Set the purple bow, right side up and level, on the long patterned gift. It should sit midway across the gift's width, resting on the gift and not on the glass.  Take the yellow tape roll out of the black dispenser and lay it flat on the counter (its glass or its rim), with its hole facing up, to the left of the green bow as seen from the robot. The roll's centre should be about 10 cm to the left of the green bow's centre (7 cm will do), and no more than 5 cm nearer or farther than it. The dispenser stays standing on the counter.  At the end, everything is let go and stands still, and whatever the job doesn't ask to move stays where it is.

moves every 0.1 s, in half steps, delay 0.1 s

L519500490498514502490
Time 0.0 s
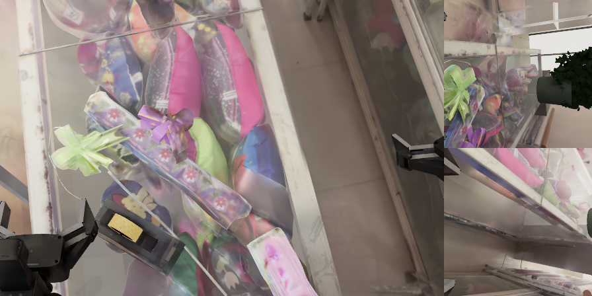C570 R578697336464557573590501544107e586694224 L440696307495527596600501504107e454693170

L539500481494526501490
L542502476491530502484
L542500476493530503489e426476481
L540502474493530503484e424474482
L540502474491532504489
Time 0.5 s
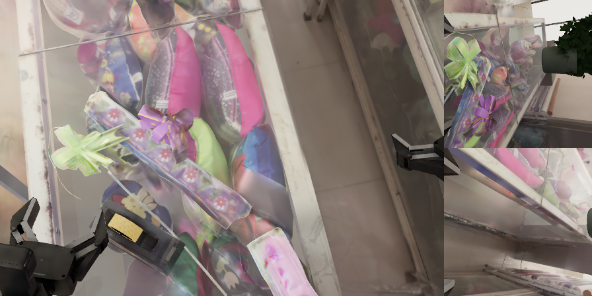C570 R578697336464557573590501544107e586694224 L451696302520532593598501478086e444690167

L540502476493530503484
L530498482495524503489
L524500484496518501493
L514498493498510500500
L511500494498508500491
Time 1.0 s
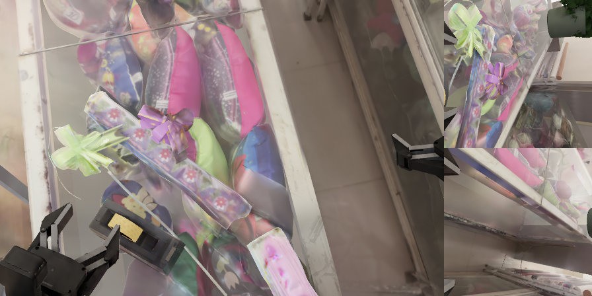C570 R578697336464557573590501544107e586694224 L459696297537537585592501460070e434686167

L514500493498510502491
L514500493498512502494
L516498493498510500500
L514500493498510500500
L516500491498510500500
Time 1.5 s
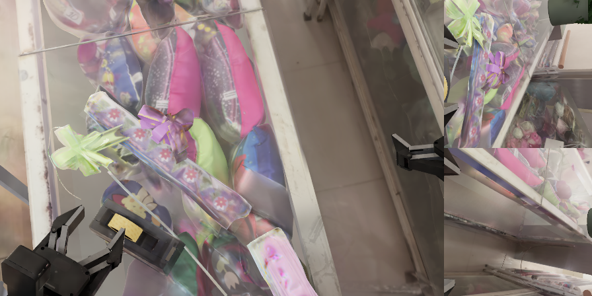C570 R578697336464557573590501544107e586694224 L462696295544538581588500452062e432685167

L509500496498508502500
L507500497
L502498500
hold
hold
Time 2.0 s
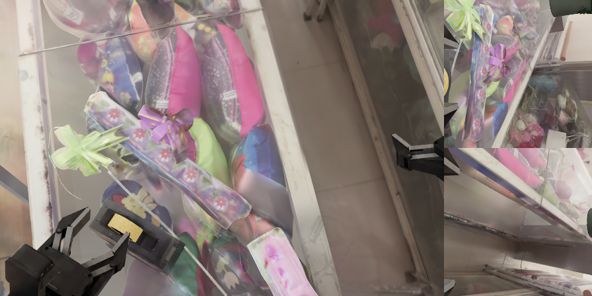C570 R578697336464557573590501544107e586694224 L464696295547539579586500449062e430684168

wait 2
L516512511500498500500
L528522522
L528524522
L515522515
L504524509
L501524504
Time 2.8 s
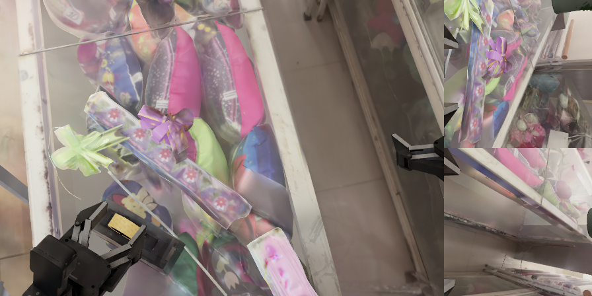C570 R578697336464557573590501544107e586694224 L469702298546539579586500449062e432686171

L500514502
L500512502
L499514504
L500518502
L500516502
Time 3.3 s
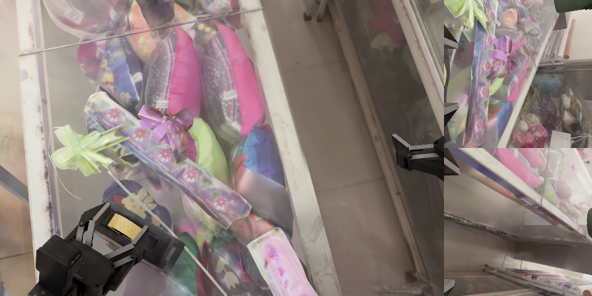C570 R578697336464557573590501544107e586694224 L469705299546539579586500449062e433687171

L500518502
L498512502
L498506500500498500479
L498502500500498500479
L498502500500498500486
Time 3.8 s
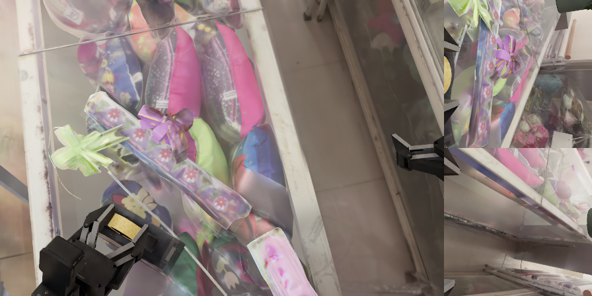C570 R578697336464557573590501544107e586694224 L469707299546539580587500450049e433687171

L500502500500498500492
L500502500500498500492
L500500500500500500492
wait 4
L500458500
L500416500
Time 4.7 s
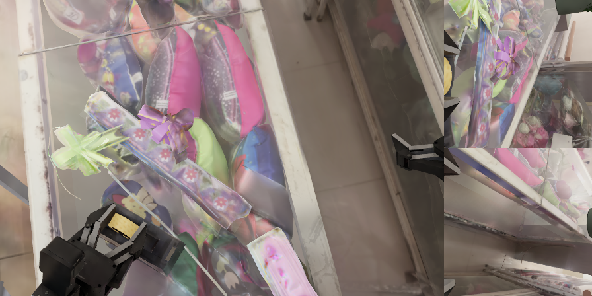C570 R578697336464557573590501544107e586694224 L469706298546541579587499451049e433687172

L497412505
L492436509
L481472512492504511490
L469490520481508523490
L461492529480510528490
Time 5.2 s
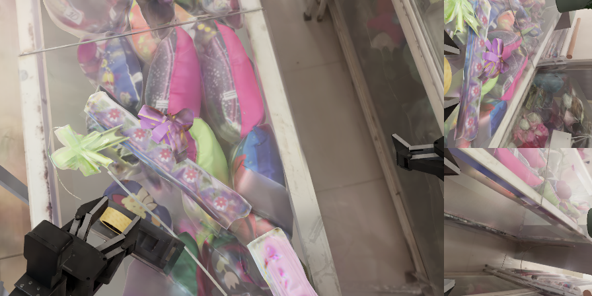C570 R578697336464557573590501544107e586694224 L467695299545547576586500448049e428686179

L463490531480512527490
L461494531480512527490
L459494532480512528490
L459496530478512528490
L459496530480512528490
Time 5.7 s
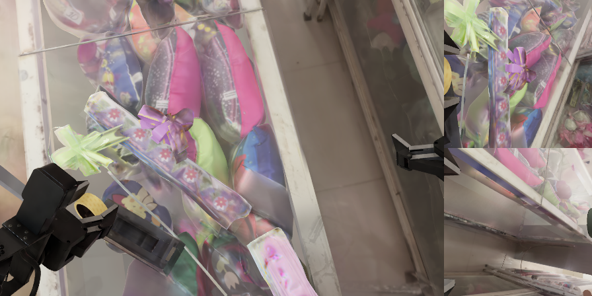C570 R578697336464557573590501544107e586694224 L457697305538575555578507437049e413673205

L459496530480512528490
L457496532478510528490
L456494534478510528490
L457494532480510528490
L455496531479510530490
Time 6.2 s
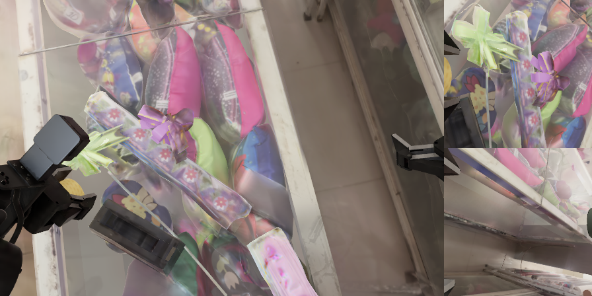C570 R578697336464557573590501544107e586694224 L448700310523592532568508428049e406654224

L457496530477512530490e502406570
L461496533480512528490e512410568
L459494532480512528490
L464498527478512528490
L468502524478512528490
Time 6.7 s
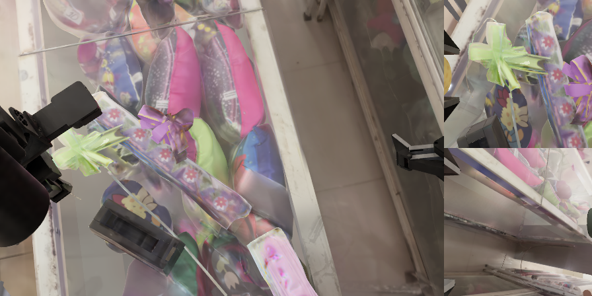C570 R578697336464557573590501544107e586694224 L438703315502600509558506419049e410636240

L468522526478512528490
L466536528480512528490
L478526516486506518490
L488524510489504512490
L490528508491506512490
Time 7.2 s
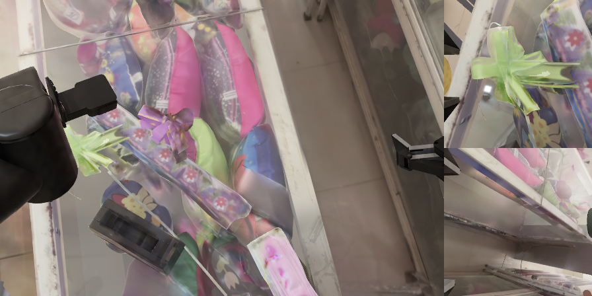C570 R578697336464557573590501544107e586694224 L432709319484598493551502414049e421630252

L495532505489506512490
L497528504490504510490
L495522505494504509490
L499512504497504504490
L500510502
